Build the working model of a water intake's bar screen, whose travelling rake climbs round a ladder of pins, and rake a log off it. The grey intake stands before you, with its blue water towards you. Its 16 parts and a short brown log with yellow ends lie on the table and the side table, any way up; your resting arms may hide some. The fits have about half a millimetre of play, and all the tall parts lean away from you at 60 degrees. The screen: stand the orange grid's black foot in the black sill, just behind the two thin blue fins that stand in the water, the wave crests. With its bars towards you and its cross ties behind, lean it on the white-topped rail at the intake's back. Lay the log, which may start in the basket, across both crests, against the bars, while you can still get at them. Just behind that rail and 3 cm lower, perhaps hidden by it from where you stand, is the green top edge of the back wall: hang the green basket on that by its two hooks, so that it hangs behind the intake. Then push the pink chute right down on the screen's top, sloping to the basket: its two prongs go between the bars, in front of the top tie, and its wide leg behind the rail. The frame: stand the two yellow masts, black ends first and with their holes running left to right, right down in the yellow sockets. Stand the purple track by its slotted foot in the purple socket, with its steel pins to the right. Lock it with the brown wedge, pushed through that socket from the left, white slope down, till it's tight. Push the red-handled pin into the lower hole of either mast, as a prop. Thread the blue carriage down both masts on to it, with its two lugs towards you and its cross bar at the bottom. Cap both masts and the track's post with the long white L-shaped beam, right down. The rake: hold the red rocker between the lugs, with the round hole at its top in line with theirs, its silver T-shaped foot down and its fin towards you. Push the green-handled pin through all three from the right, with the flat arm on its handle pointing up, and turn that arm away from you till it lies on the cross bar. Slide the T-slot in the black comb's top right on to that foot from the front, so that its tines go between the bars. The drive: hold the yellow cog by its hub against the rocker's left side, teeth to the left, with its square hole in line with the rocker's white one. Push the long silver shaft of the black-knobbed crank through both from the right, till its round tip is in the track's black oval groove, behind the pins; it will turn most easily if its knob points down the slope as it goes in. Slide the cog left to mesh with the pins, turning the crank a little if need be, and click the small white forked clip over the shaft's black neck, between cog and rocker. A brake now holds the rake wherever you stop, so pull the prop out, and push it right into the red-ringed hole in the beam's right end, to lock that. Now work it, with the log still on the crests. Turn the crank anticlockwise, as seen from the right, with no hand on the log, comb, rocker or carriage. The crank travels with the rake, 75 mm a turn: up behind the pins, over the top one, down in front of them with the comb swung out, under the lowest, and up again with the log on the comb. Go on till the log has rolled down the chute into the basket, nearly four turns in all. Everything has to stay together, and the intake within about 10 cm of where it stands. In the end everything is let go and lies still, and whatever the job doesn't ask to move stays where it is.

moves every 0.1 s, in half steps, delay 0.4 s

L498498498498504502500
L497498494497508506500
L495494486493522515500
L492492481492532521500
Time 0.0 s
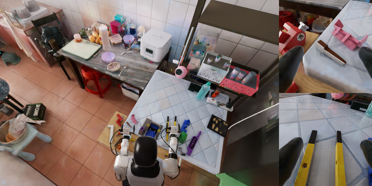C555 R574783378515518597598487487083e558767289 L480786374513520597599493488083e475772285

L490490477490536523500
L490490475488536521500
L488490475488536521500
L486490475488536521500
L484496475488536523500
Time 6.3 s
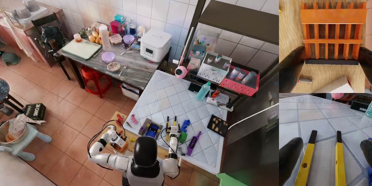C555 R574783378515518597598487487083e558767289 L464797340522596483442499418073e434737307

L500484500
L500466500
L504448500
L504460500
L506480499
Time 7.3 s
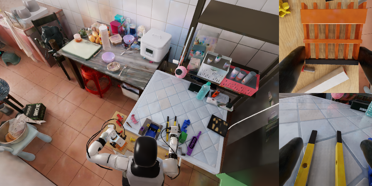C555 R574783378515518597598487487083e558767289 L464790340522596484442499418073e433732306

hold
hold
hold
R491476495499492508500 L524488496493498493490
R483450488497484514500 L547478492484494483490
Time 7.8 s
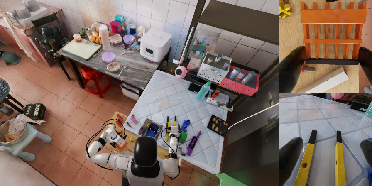C555 R574783378515518597598487487083e558767289 L464790340522596484442500418073e433732306

R476428482498478522500 L565470488478490476490
R474420478496474524500 L567470486476488476490
R476430480496476522500 L557474487478490480490
R473438472498474524500 L561470484476490478490e508502523
R471444465498472526500 L569468483473490474490e510500525
R477456470500478520500 L557476483476492480490
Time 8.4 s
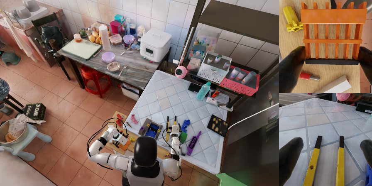C555 R571775376505521598600495496083e561766287 L472786339532592477445498416073e434734308

R477460466500476520500 L559478482474492478490
R472460458502472522500 L567470484474490476490
R478466462502476518500 L557472487478492480490
R476460458504474518500 L557472487478492480490e510502519
R473454450506470520500 L565468488476490476490e514504521
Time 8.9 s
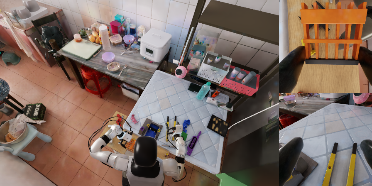C555 R566762371483521596598511515083e566764285 L485780336548580465450493414073e436736313

R478460458505476516500 L557474487478492478490
R478458456505474516500 L559474484478492478490
R475454448505470516500 L565468488478490476490
R479460452505474514500 L557470489480492480490
R477458450505474514500 L555470491480492480490
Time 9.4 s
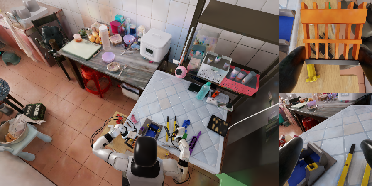C555 R560755363463516592592523533083e569762281 L497774335562566458454487412073e438738317

R475454444505470514500 L563466490480492478490
R479458448505474512500 L559468490482492478490
R479468444507472513500 L559466490480492478490
R476476436507468515500 L567462490478490476490
R481482450507474511500 L557468489480492480490
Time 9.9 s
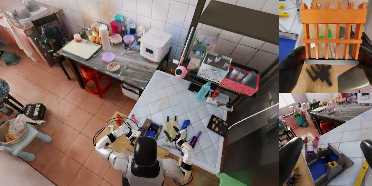C555 R554745352443506582579530553083e571760277 L510768331575546453458478412073e442743320

R481496452509474511500 L553468491482492480490
R481510452509474509500 L553468491482492480490
R484522453505476508500 L555468489482494480490
R491516473502484504500 L534480495489496487490
R494516476502488504500 L516490497495498494490
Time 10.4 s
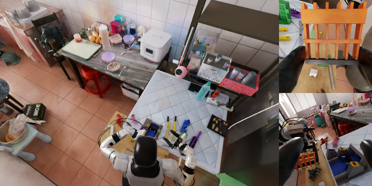C555 R548739340426496567562534571083e572758272 L523762329585525453461471413073e448749322

R494516476503488506500 L508496497
R494516476501490506500 L506496495
R496514482500492504500 L506496495
R499512484500492502500 L505496493
R499512484500494502500e504488484 L504496496
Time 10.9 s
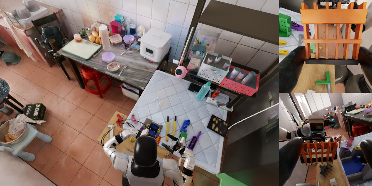C555 R544742332416489554548533581083e569758268 L530758329589513455462467414073e452753322

R499512484500494504500e506486481 L502498496
R497510484500494504500
R499504488501494506500
R501504492
R504504498
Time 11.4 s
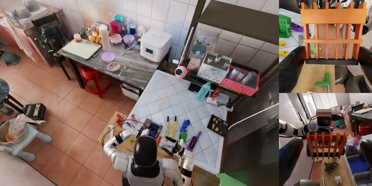C555 R542745328413487547542532585083e568758266 L531758328589512455461467414073e453754322

R504504498
R506504499
R506502499
R504502500
hold
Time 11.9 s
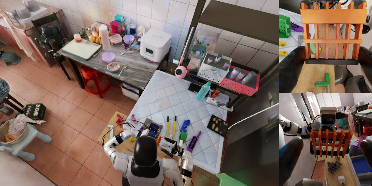C555 R541745326411485544537532587083e568757265 L531758328588512455461467414073e453754322

hold
hold
hold
R498504500
R492508501
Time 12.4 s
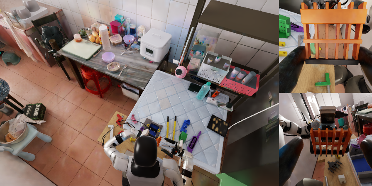C555 R542746326412485544538533586083e568757264 L531758328588512455461467414073e453754323

R482506506
R475504508
R479500508
R481500508e508496501
R481500508e508494501
R478494506
R482492506
R482494506
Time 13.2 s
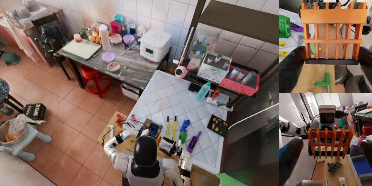C555 R539747327412485545539533586083e567757265 L531758328588512455461467414073e453754323

R482494506
R480494506
R486496503
R490496501
R494498499502498504460
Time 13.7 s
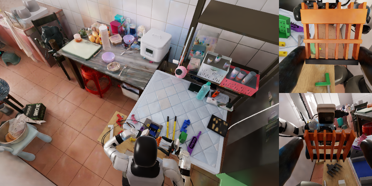C555 R536747329412486545539533586083e568757265 L531758328588512455461467414073e453754323

R494498499502498504460
R496498500502500502460
R496498502500500500460
R496498502500500500460
R496498500
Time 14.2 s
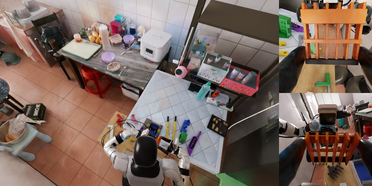C555 R535746329412485544538533586073e568758266 L531758328589512456461467414073e453754323

R496498500
hold
hold
L502500498498502500514
L502500498498502500510
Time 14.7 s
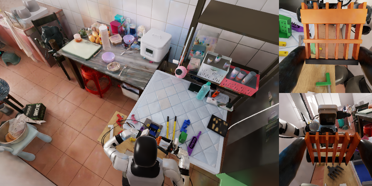C555 R535746329412485545538533586073e568758266 L531757328589512456461467414073e453753323

L502500498500500500508
L499502506
L499502506
L498502504
L500502504
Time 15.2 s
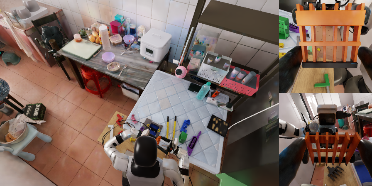C555 R534746330412485545538533586073e568758266 L531757327588511454459467415081e453754323

L489500507
L479498512
L462494520
L454490526
L449486533502490496500
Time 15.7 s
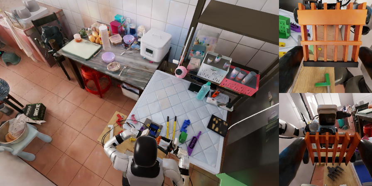C555 R534746330412485545538533586073e568758266 L531757328588512455461467414082e453753322

L449480537504480496500
R507502513498508498490 L446474543507470493500
R515504527498516496490 L444468547511468493500
R517504529498518496490 L456472540511472493500
R520504542496526496490 L454470543513472493500
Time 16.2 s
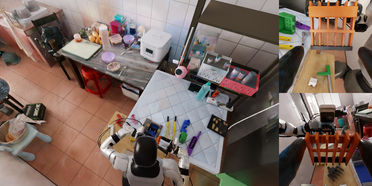C555 R534746330412485545538533586073e568758266 L523757332589513457463467413082e448750321

R525506556493532495490 L446470545513468493500
R521504550495528494490 L452474543512472495500
R523504550495530494490 L450470547512470495500
R525504556495534494490 L445470551512468495500
R521504550495530494490 L448476545510470495500e487490473
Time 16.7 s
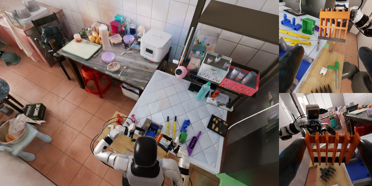C555 R537746336418488556550533580073e567759267 L510752342597512480484473405082e439745312

R523506552493530493490 L448472547512470495500e490494477
R526508558493534491490 L441470552514466495500
R523506550495530490490 L446474545512470497500
R521510550491530493490 L444472547512468497500
R519514554489532495490 L438472550512466497500
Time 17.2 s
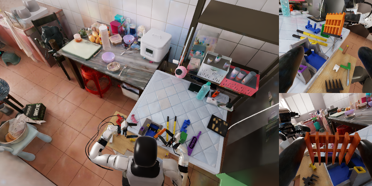C555 R542747347432493573567534566073e566761272 L499748350600509503505479402082e435741306

R515512549491528495490e498506526 L444476545510470497500
R515520551486532497490e495508531 L466482527508482499500
R518524559482536500490 L485490513504492500500
R516524567480540504490 L492496505
R516530567476540502490 L494498505
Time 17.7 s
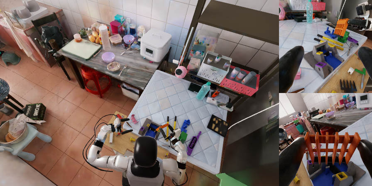C555 R547748359451500587582535546073e565764279 L487743360596506526526484405082e433740302

R508530566474540500490 L494498505
R502530562470538499490 L494500505
R485524556468534497490 L496500502
R473520553463532495490
R462514542461528494490
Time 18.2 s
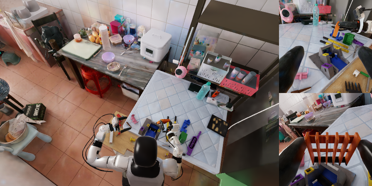C555 R551753372477511597590541516073e560766290 L484742362595504531531486406082e433739301

R457510534459526490490
R456504518458522484490
R457498508456520480490
R467504495456516476490
R477510488457514474490
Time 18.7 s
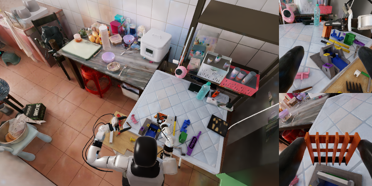C555 R547756384501535594590541483073e547764308 L484741362595504531532486406082e433739301

R494524480462512475490
R502526482470508479490
R506522483476506482490
R499504492487502485490
R495502494491500489490
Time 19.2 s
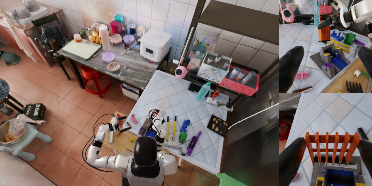C555 R539757384519561577589522461073e532754320 L484742362595504532532486406082e433739301

R495508492493498489490
R495512490493498489490
R495518488491498489490
R497522486489500489490
R497526484487500489490e483500492
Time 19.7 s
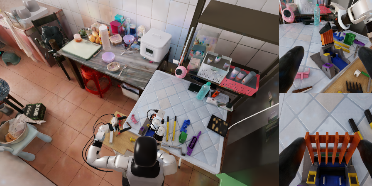C555 R541762382526570567588511454073e529752321 L484742362595504532532486406082e433739301

R499526484487500489490e481498492
R499526486487498491490
R499524486487498491490
R499524486487498493490
R499524486487498493490
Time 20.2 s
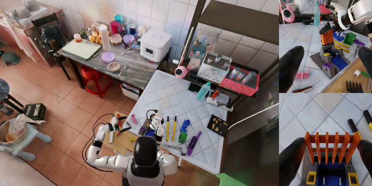C555 R540762382528569567588509453073e529752320 L484742362595504532532486406082e433739301

R499524486487498491490
R499524486487496491490
R499524486487496491490
R499524486487496491490
R499524486487498491490
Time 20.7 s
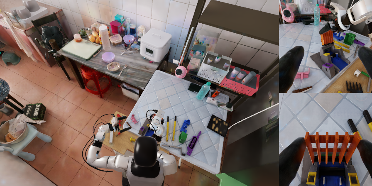C555 R540762382528569567588509453073e527751320 L484742362595504531532486406082e433739301

R499524486487498491490
R499524486487498491490
R499524486487498491490
R499524486487498491490
R499530484475496494490
R498538482461496496490
R498546478451496497490
R500552474447496497490
R499554470459496494490
R499556466471496493490
R499558464477496490490
R501558464477496490490
R498562462475496490490
